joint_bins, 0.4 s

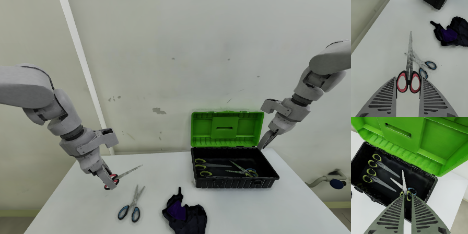R joints 86 -53 -152 -86 92 -56 31, 533 -367 184, 13 18 -97, 49 -87 -9, 15. L joints -99 70 158 -127 -76 59 -22, 398 278 145, 9 -16 -98, -83 -56 1, 60. Base. Camera 46 26 626, 86 0 -50, -1 -100 -1

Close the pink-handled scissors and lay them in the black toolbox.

129 127 128 129 128 128 130 36 126 126 128 126 127 127 130 115 128 128 128
